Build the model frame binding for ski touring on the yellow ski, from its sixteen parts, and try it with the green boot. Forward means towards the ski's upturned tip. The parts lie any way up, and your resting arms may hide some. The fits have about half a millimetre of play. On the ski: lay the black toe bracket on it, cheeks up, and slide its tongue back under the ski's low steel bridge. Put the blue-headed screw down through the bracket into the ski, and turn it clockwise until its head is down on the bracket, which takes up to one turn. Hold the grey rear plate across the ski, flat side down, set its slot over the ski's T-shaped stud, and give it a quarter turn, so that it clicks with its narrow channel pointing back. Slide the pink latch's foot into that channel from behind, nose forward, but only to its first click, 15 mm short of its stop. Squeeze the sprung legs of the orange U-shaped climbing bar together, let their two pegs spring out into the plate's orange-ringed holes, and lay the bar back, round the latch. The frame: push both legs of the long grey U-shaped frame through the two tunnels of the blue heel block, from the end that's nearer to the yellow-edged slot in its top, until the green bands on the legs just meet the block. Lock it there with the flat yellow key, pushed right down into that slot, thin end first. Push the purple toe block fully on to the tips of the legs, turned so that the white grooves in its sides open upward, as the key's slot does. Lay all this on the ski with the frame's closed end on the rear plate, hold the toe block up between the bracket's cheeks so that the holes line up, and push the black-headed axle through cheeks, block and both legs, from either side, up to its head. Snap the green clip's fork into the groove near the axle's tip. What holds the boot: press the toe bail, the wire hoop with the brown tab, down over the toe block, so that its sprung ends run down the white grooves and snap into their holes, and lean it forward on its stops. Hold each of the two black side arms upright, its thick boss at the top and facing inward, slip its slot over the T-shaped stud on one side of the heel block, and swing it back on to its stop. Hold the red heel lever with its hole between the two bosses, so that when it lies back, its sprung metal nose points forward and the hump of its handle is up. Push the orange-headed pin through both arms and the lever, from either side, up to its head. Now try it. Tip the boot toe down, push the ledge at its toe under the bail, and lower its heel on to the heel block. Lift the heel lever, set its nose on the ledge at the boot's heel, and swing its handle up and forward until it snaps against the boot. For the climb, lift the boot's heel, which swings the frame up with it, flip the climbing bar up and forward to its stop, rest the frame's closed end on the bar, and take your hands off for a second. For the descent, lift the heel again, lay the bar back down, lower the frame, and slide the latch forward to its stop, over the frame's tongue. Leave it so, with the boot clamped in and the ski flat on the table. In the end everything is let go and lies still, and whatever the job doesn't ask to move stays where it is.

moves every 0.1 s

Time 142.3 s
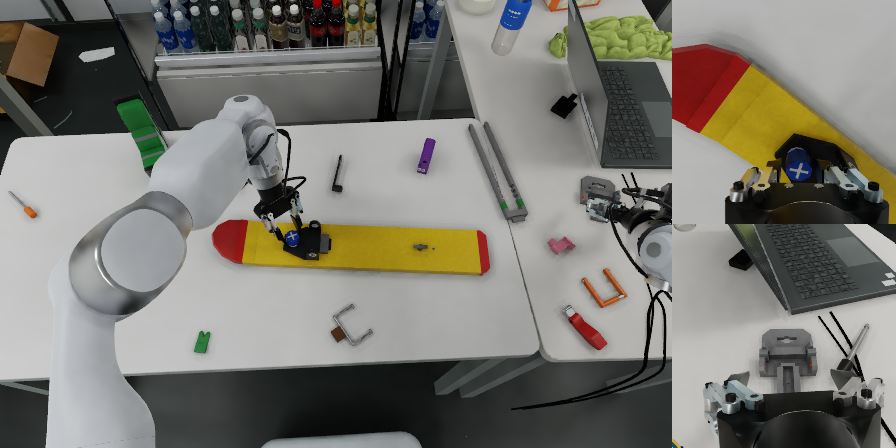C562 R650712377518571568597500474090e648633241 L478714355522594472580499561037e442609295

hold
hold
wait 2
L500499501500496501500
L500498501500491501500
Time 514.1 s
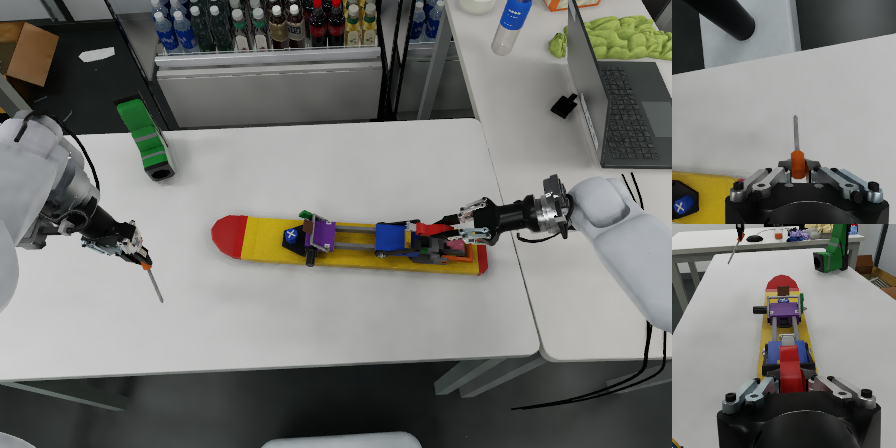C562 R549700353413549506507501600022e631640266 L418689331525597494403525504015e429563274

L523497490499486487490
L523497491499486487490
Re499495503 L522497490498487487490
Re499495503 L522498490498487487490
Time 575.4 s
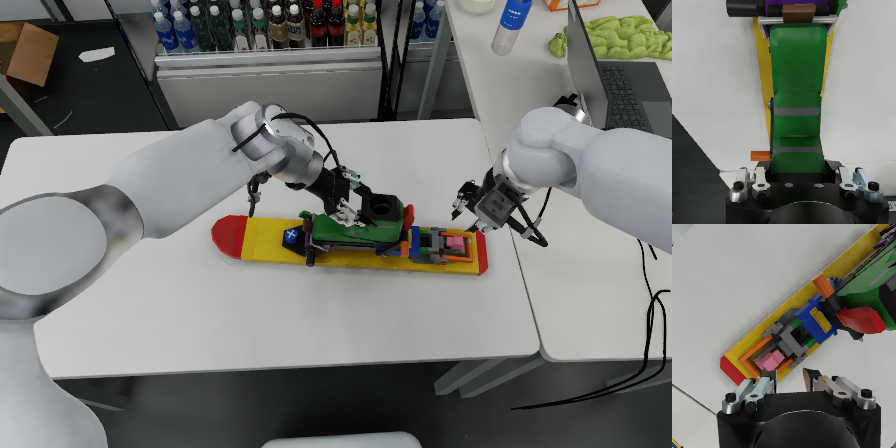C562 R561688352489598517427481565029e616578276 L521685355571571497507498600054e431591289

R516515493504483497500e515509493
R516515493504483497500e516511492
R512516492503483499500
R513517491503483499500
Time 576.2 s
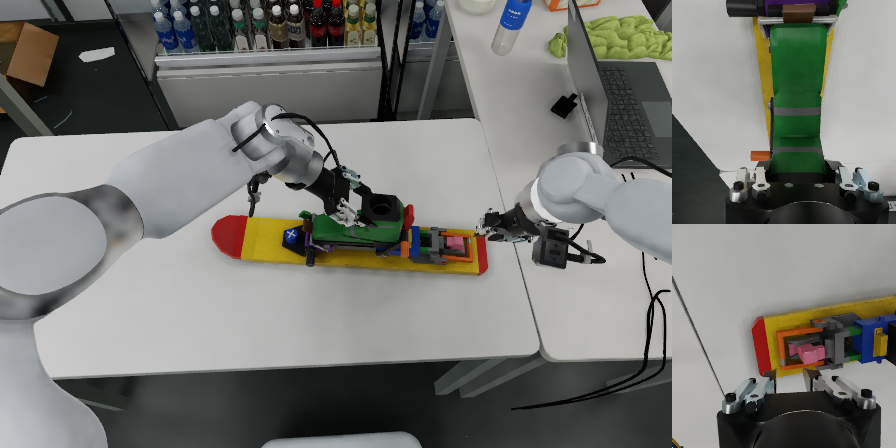C562 R574699351486595526402482513029e627584269 L521685355571571497507498600054e431591289

R506513493501491499500
R501512495500497500500
R498513497
R498513497
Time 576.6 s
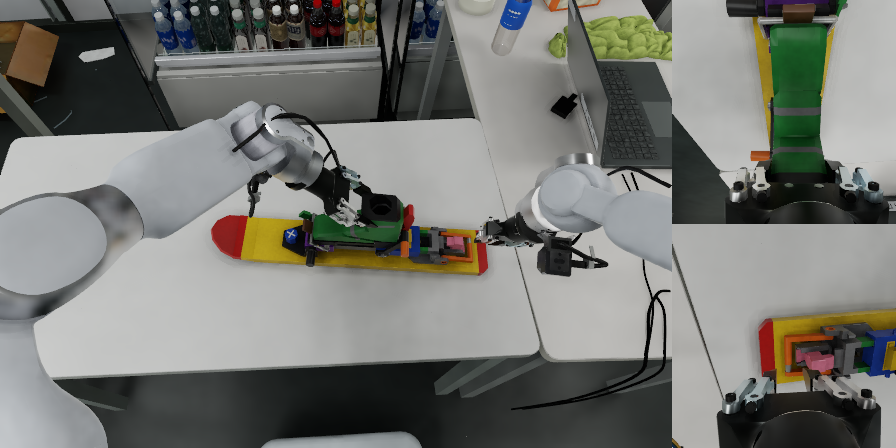C562 R575703351485595527402483507029e628586269 L521685355571571497507498600054e431591289

R499511499499499501500
R499510499
R499510499
R498510499499499500500
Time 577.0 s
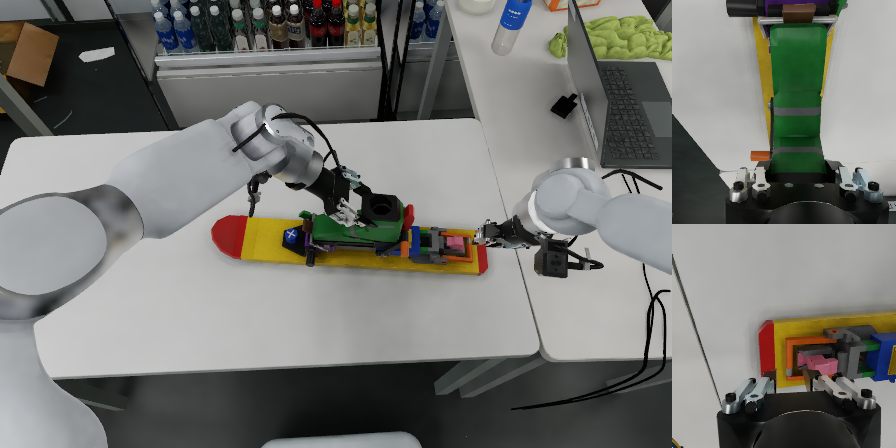C562 R575707351485595527402483506029e627588271 L521685355571571497507498600054e431591289

R499508499
R499505498
R499503498e496496503
R499502498e496496502
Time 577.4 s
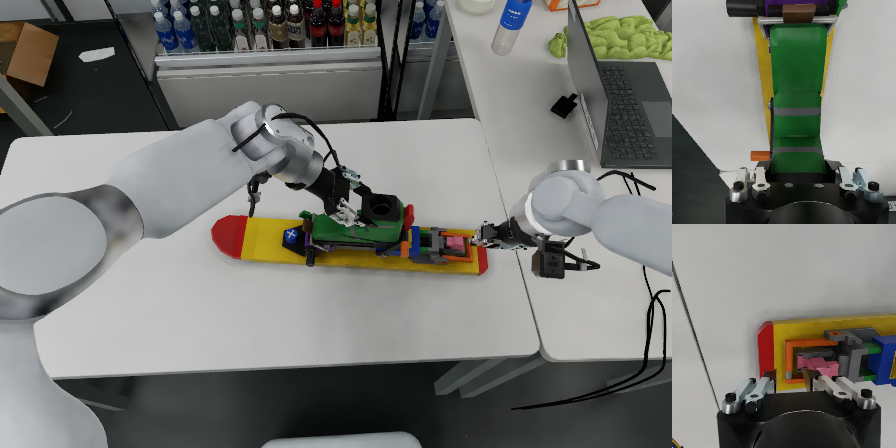C562 R574708351485595527402483505029e626588272 L521685355571571497507498600054e431591289

R501501498
hold
hold
hold
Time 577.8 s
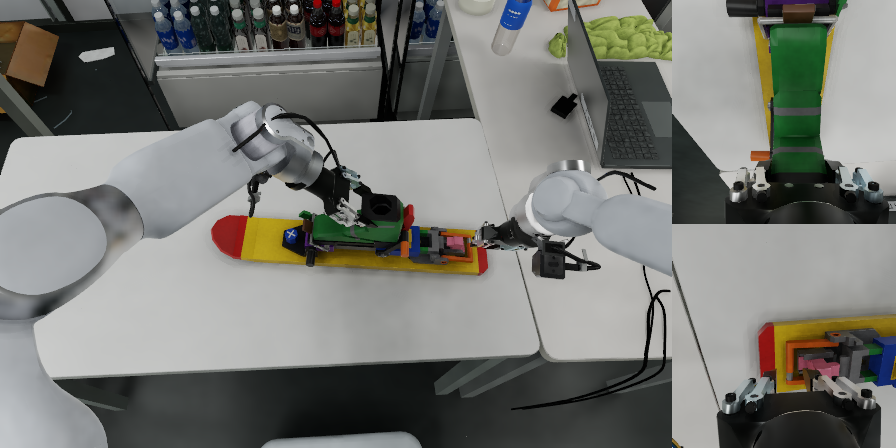C562 R575708351485595526402483506029e626588272 L521685355571571497507498600054e431591289

hold
hold
hold
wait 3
R499508502500500500487 L497498499500501497490
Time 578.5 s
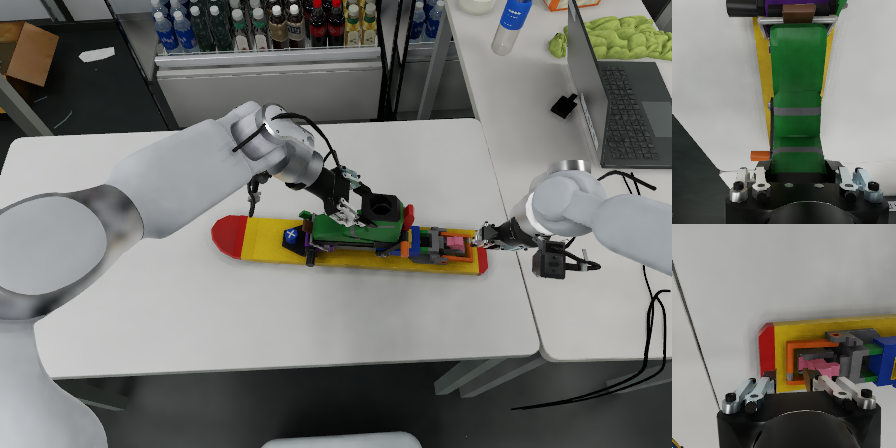C562 R574708351484595526402482506027e625588272 L521685355571570496507498600054e430591289

R497515505500500500487 L494494500500501494490
R497521505500500500491 L489489501499500489490
R497522505 L485485502498499486490
R499517503 L482484503498499485490
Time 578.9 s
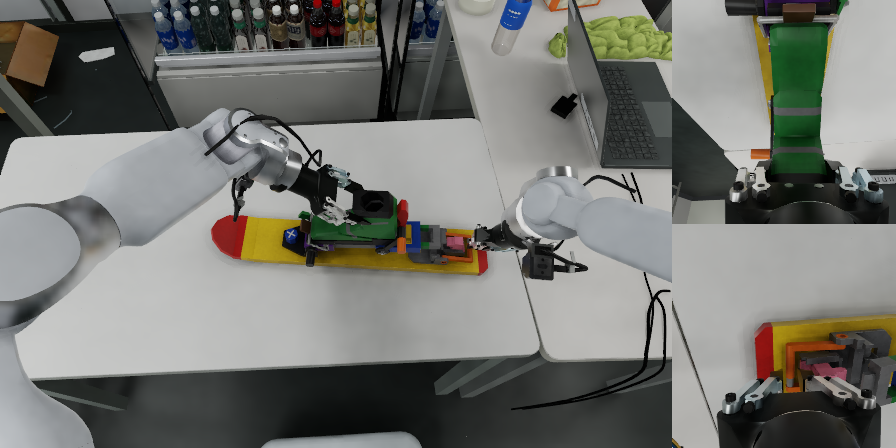C562 R573716353484595526402482505016e623591276 L517681355581558496507498600054e423596287

R499511502 L482486502498500486490
R499505502 L487491502499500491490
R499503500 L489493502499499493490
L489493502499500493490
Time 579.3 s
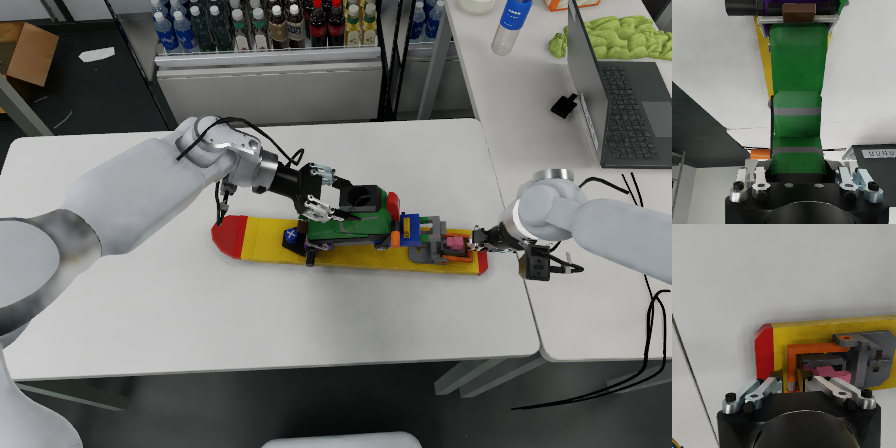C562 R573717354484595526402482506016e622592277 L513677355588546495507498600054e417601286

L488494502499500493490
L490495502500500494490
L492496502500499496490
L492497502499499496490
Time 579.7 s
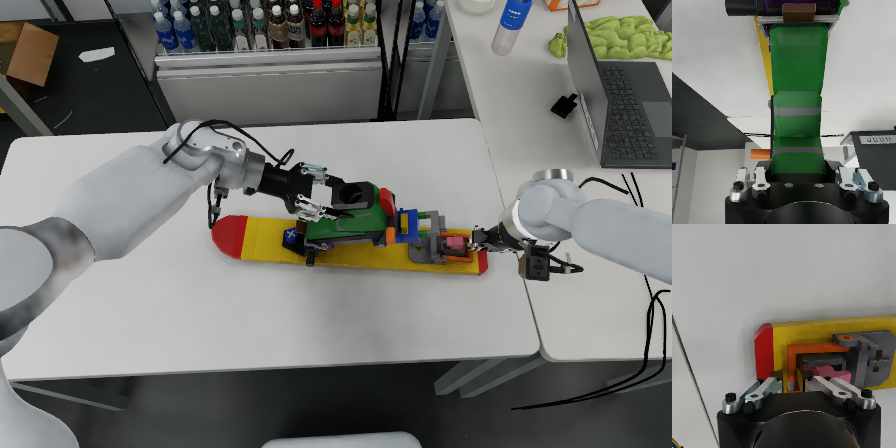C562 R573717354484595526402482505016e622592277 L510675356592540495507498600054e415604285

L491496501499500495490
L490496501500500495490
L493497501500500497490
L495499501
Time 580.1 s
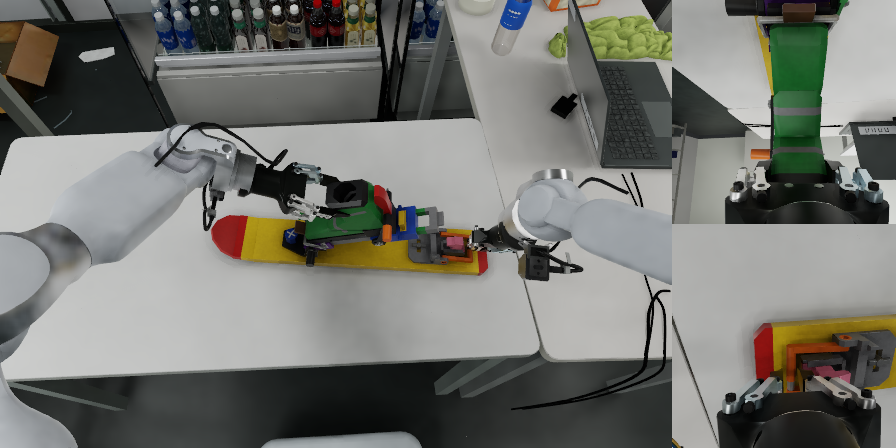C562 R573717354484595527402482505016e622592277 L508674356594535495506498600054e413607284

Re496497502 L496499501e496506498
Re496497502 L496499501e496505498
L496499501
L497500501
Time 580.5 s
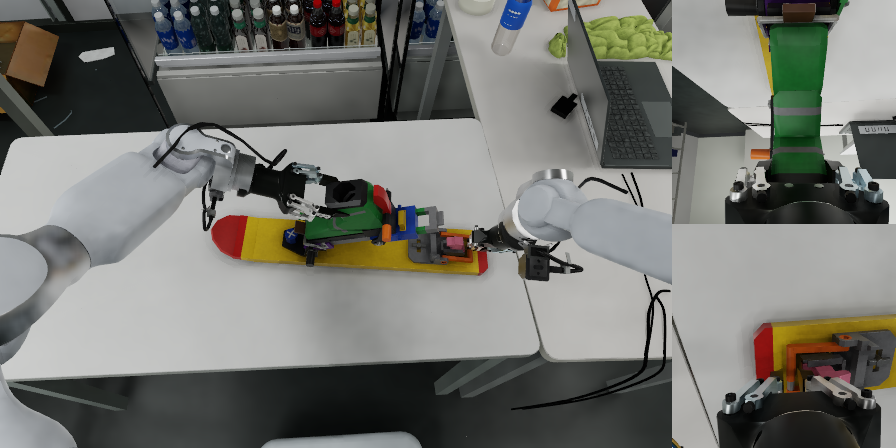C562 R573717354484595527402482505016e621591277 L508674356594534495506498600054e412608284

L497500501
L497500501
L498500501
L498500501
L498500501
L498500501
L498500501
L498500501
L498500501
L498500501
R500500500500500500492 L498500501
R500500500500500500492 L498500501
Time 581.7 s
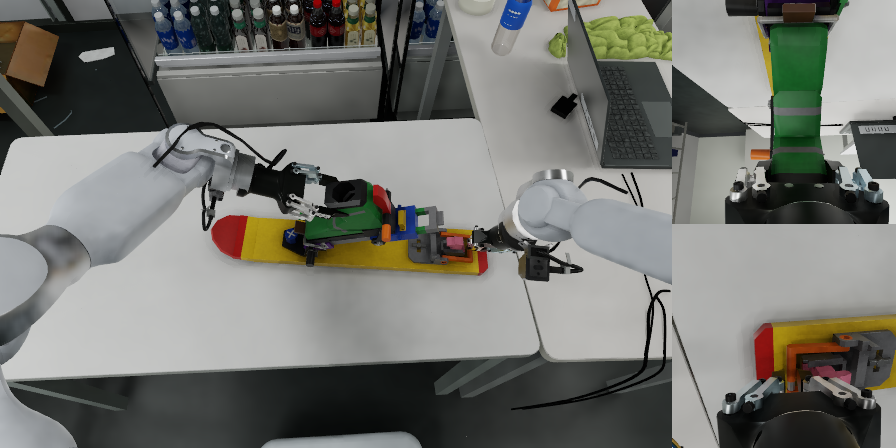C562 R573718354484595527402482505011e621591277 L508674356594534495507498600054e412608284

L498500501
L498500501
L498500501
L498500501
hold
L498500501
hold
L498500501
hold
hold
L498500501
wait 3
L498500501
hold
hold
R500493500500500503500
R499487500500500506500
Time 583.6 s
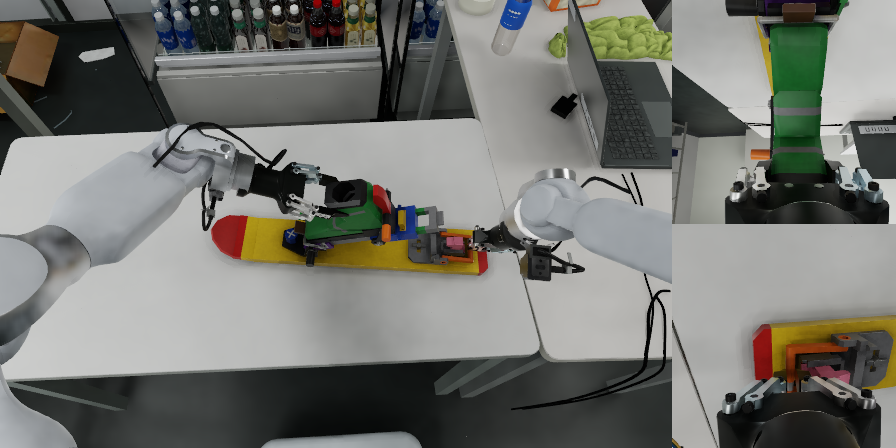C562 R573716353482595526402479505010e623591276 L508674356594534495507498600054e412608284

R495479502501500510500
R491473503501500512500
R484472504502501513500
R477474505502501514500
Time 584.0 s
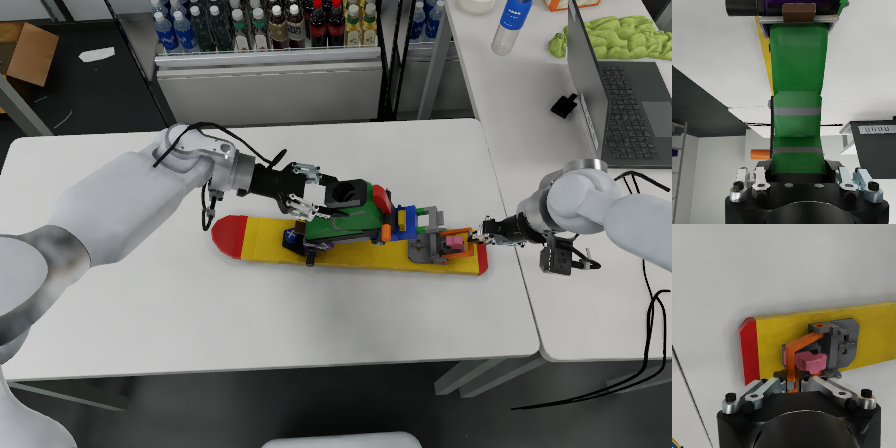C562 R571708354469591527406467506010e628590271 L508674356594534495507498600054e412608284

R471480503502500515500
R466482504502499515500
R477491501501499509500
R482498499500500508500
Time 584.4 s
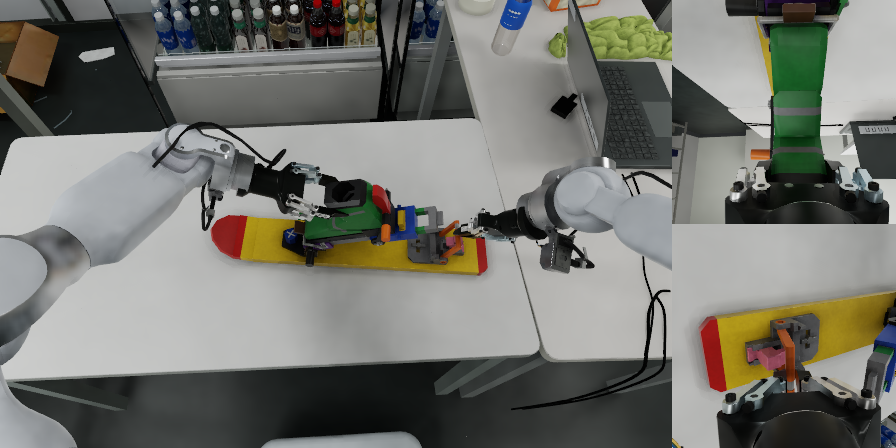C562 R561702355454584528413451505010e630592269 L508674356594534495507498600054e412608284

R478499500500500509500
R480500500500500508500
R485500500500500506500
R487502500500500505500
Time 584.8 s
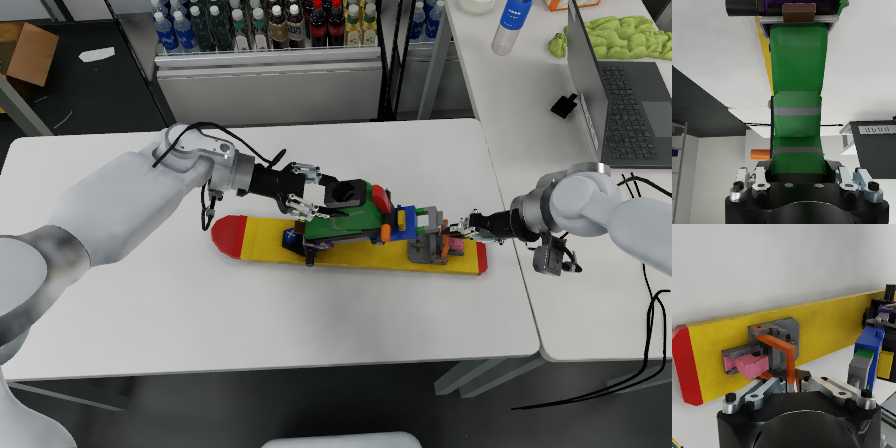C562 R555702355446580528418443505010e630594270 L508674356594534495507498600054e412608284

R489503501500500504500e495500505
R490503500e494499506
R491503500501499502500
R493502500
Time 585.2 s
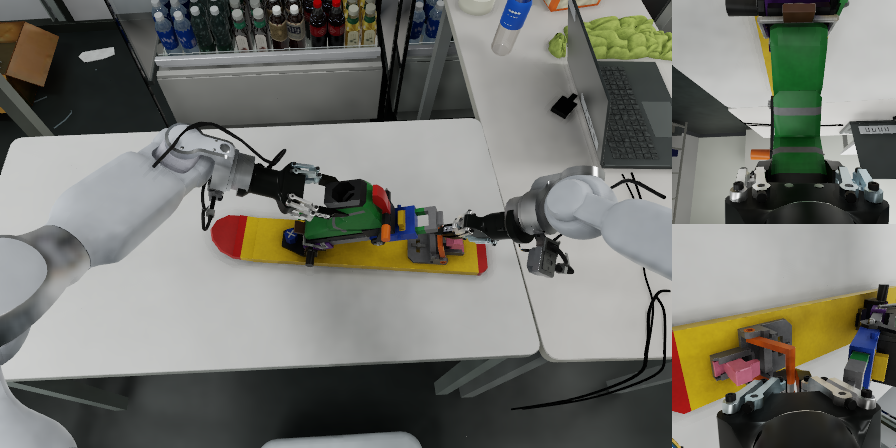C562 R552703355444578529420440505010e629595271 L508674356594534495507498600054e412608284

R493503499500500502500
R492503500500500502500
R494502499
R496501499
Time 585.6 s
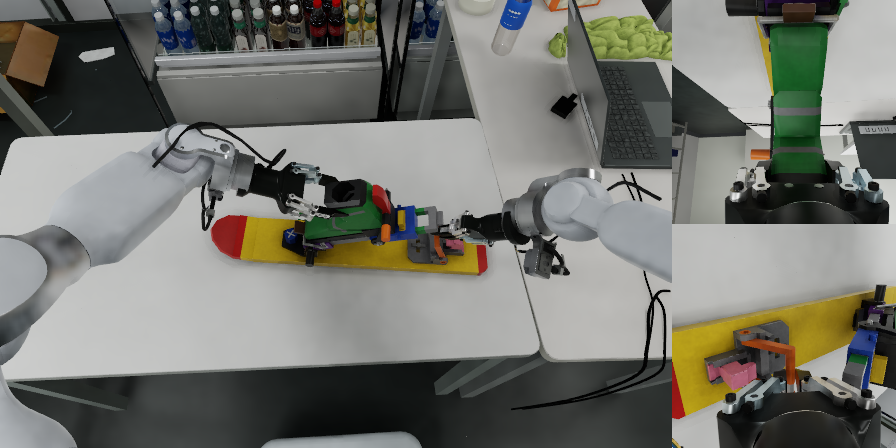C562 R551704355443577529421439505010e629595272 L508674356594534495507498600054e412608284

R497501499
R497501499
R497501499
R497501499
R498501499
R498500499
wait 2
R499500500500500501514
R500500500500500501514
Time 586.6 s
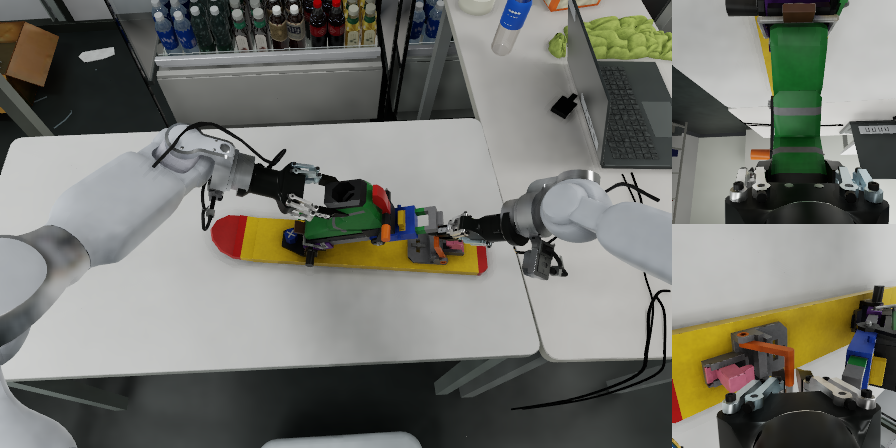C562 R550704355442576529421438505017e629596272 L508674356594534495507498600054e412608284

R501500501500500500510
R502499502
R506493500
R509488498
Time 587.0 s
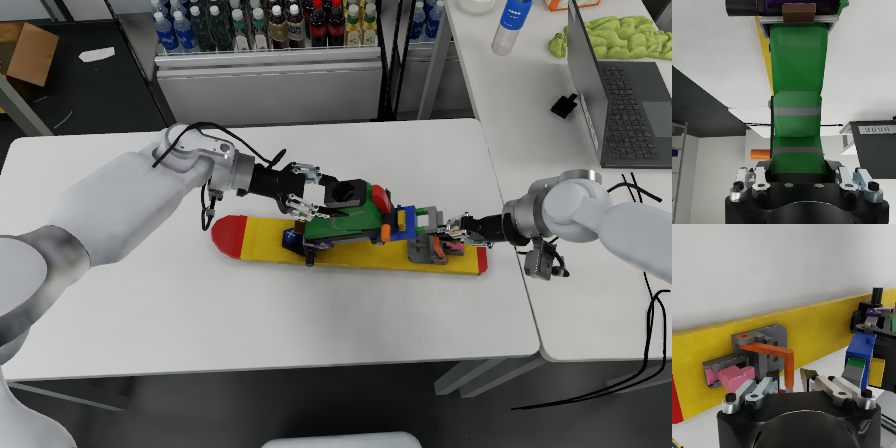C562 R551703354442576528422438505023e630595271 L508674356594534495507498600054e412608284

R512484496
R513484495
R513484495
R513483495
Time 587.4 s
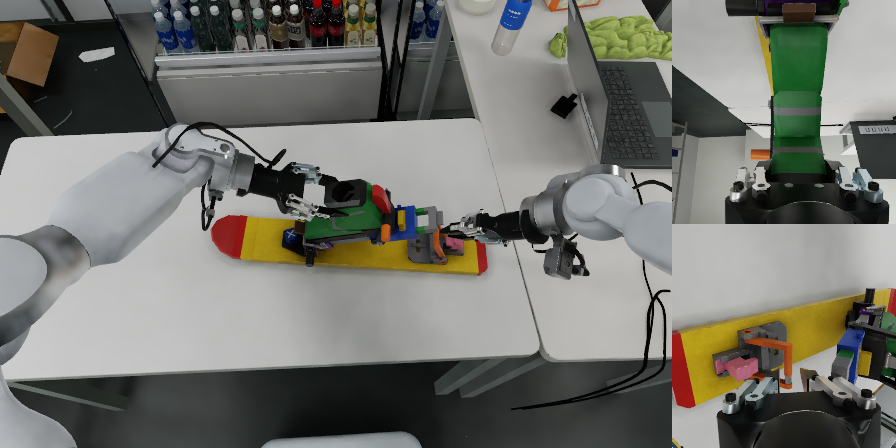C562 R556696352442576528421438505023e633593266 L508674356594534495507498600054e412608284

R513483494e507489486
R513483495500501499500e506488487
R508490497 L506504500501500505490
R503496500 L512507499501500510490
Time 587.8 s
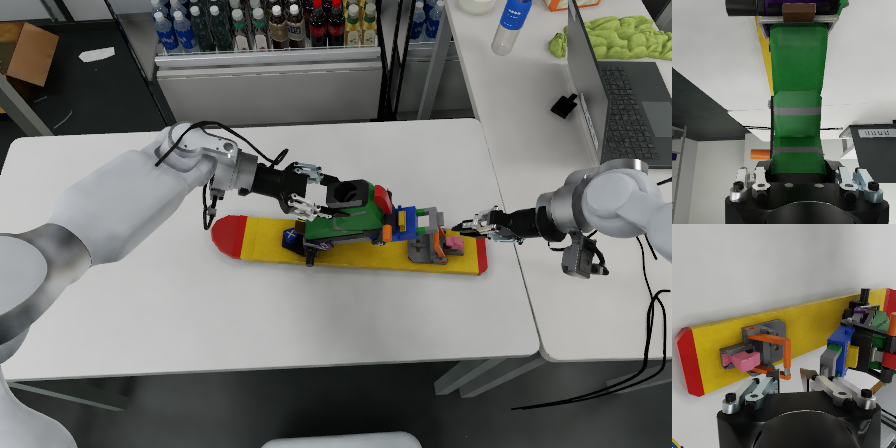C562 R560691351443577529421439505023e635590262 L509675356592538495506498600054e413607284

L510506499501500508490
L508505499501500507490
L508505499501500507490
Re496492502 L508505498501501507490
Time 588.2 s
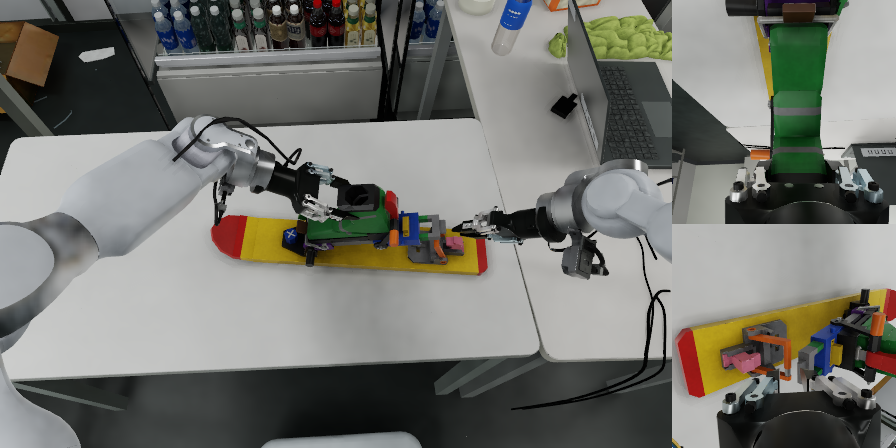C562 R560692350443577528421439505023e635590262 L513677356588548495507498600054e416602285

Re495491502 L505504499501500505490
L505504499501500505490
L505504499500500505490
L505504499500500505490
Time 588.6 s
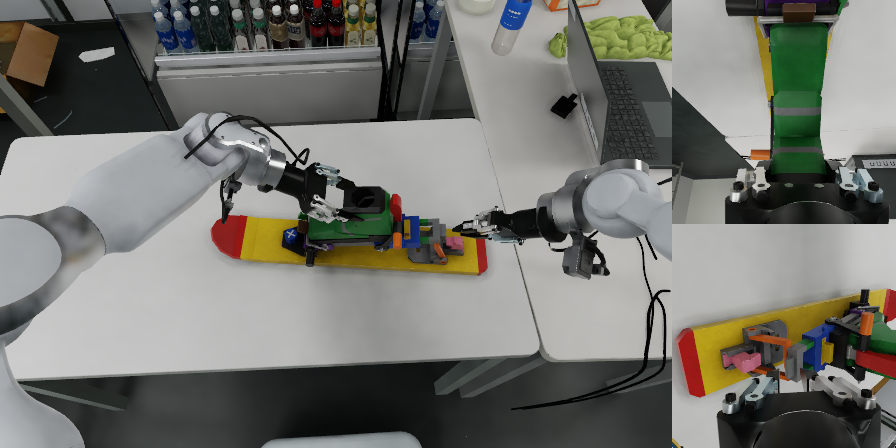C562 R560692350443577529421439505023e634588262 L515679356585553496506498600054e419599286

L505504499501500504490
L504503499
Re496493502 L504502499
Re496494502 L504502499
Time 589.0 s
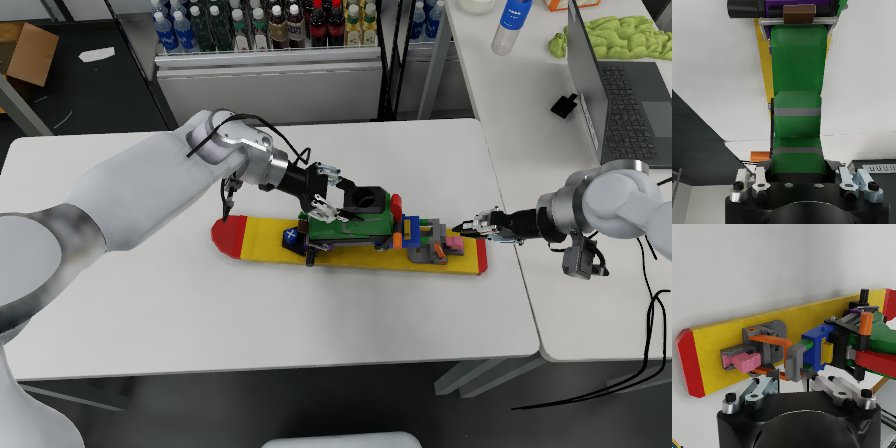C562 R560692350443577529421439505023e634587263 L515679356583555496506498600054e419598286

L504502499
L504502499
L504502499
L504502499
L504502499
L504502499
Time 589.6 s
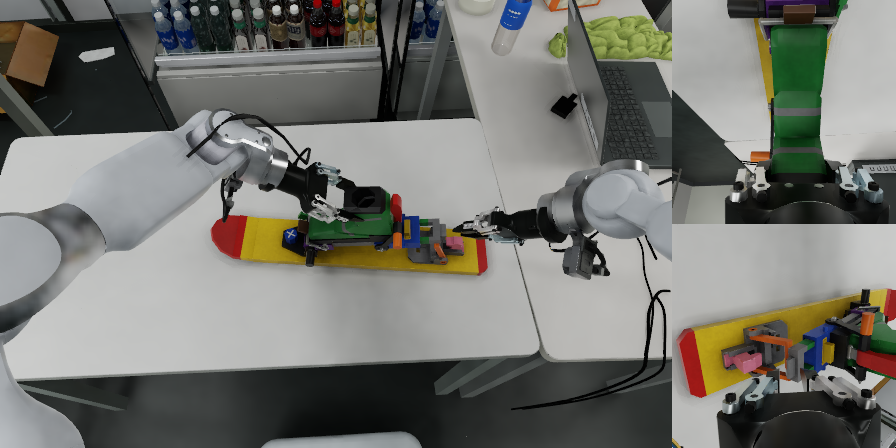C562 R560692350443577529421439506023e633587263 L515679356583555496506498600054e419598286

L504502499
L504502499
L504502499
L504502499
L502501500500501501514
L501501500500501501514
L502500499500500500511
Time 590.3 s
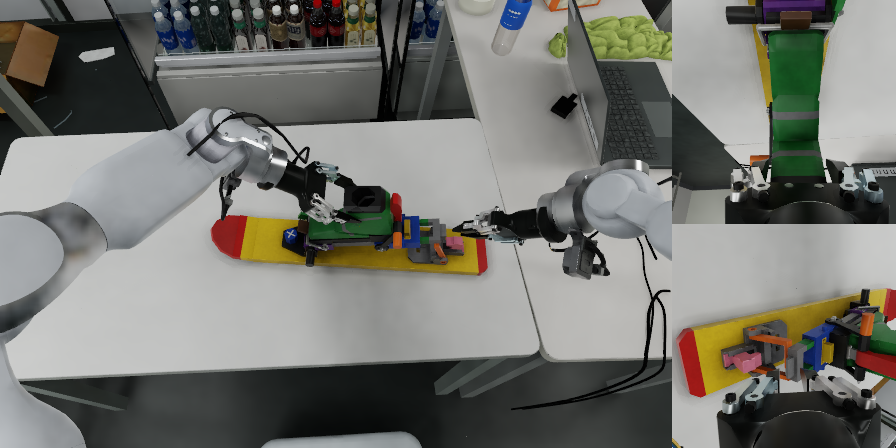C562 R560692350443577529421439505023e633586263 L514680356582557496506498600065e419598286

L504499498
L499494498
L494490498
L490487499
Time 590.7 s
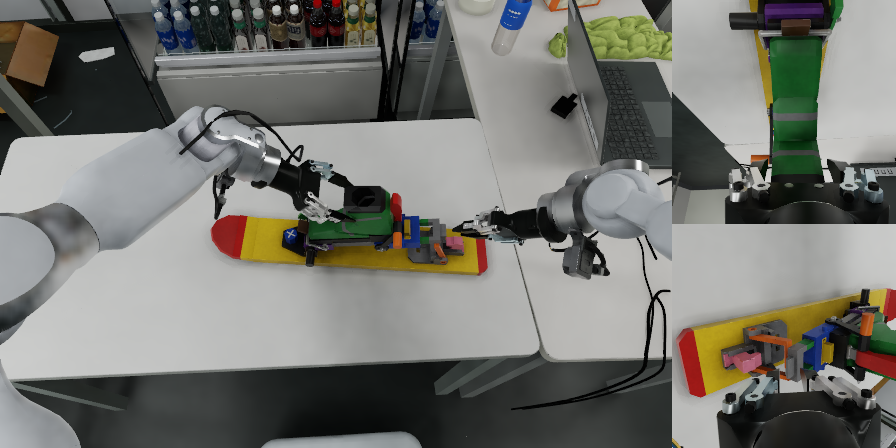C562 R560692350443577529421439505023e633586263 L511678357582557496506498600066e418597285

L489486499500500498500
L495490498
L502495498
L507497496
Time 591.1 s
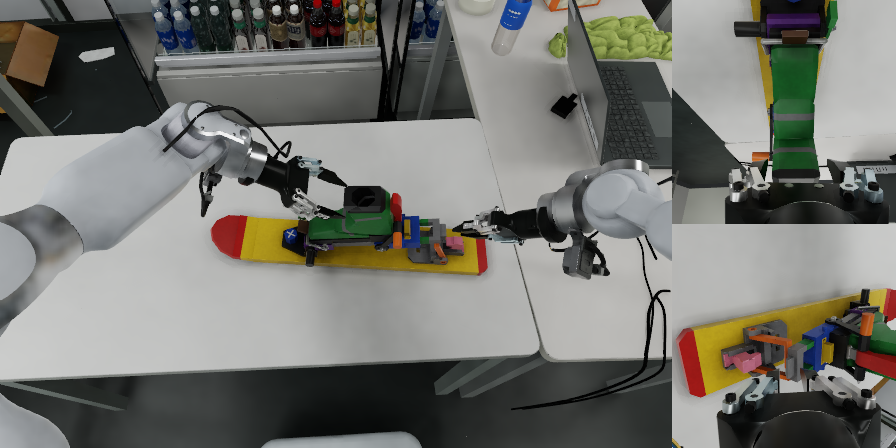C562 R560692350443577529421439505023e633586263 L507676357583556497505498600066e415596284

L507497497
L507497497
L507497497
L505498498
L503498499
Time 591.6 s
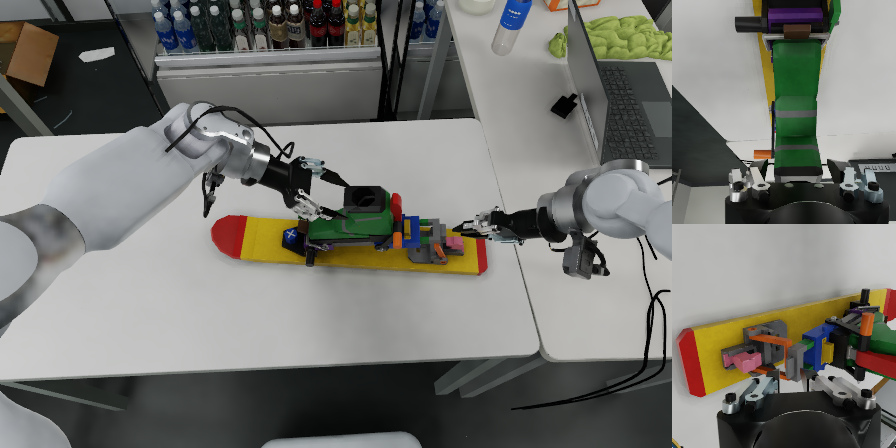C562 R560692350443577529421439505023e633586263 L508676356583556496506498600066e416596284

L502498500
hold
hold
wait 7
L505503500499501499500
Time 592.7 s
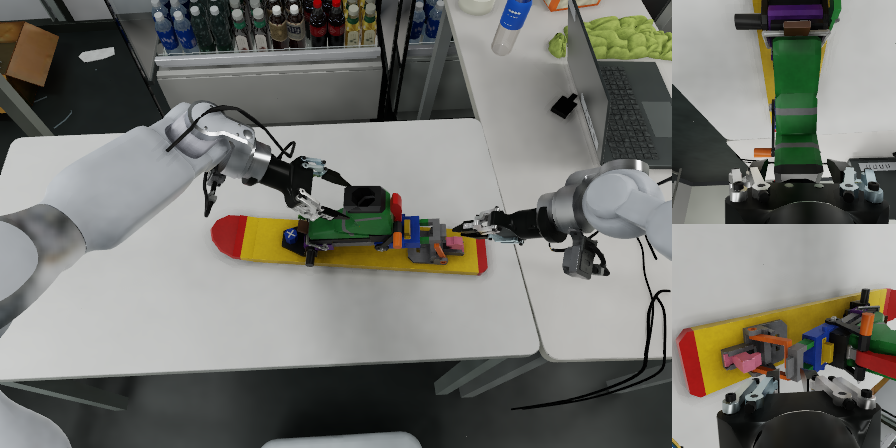C562 R560692350443577529421439505023e633586263 L509675356583555496506498600066e416596284

L510505500
L508506500
L506505500
L505505501
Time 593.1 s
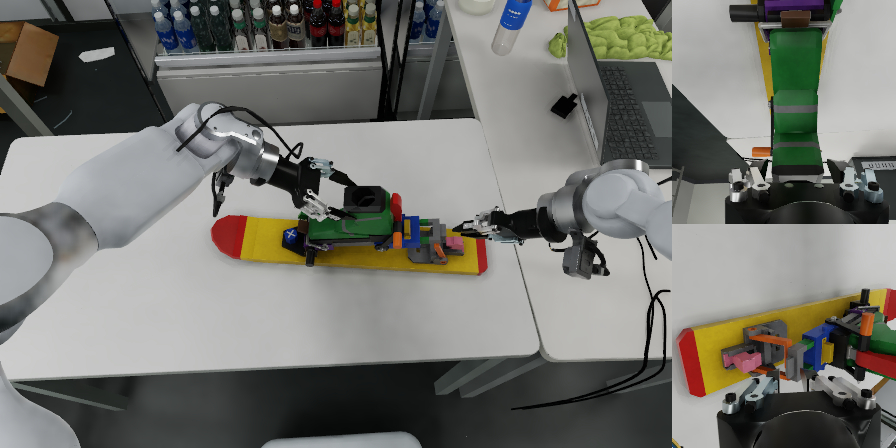C562 R560692350443577529421439505023e633586263 L512677356584555495507498600066e418598285

L506506499
L506506500
L506505500
L505505499
